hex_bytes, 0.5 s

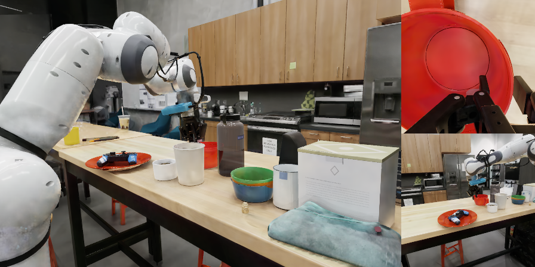R -30 213 1043, 10 99 -9, -75 14 65, 32. Camera 282, -1 15 99, 100 4 0

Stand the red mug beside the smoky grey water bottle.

803804723800800800A35
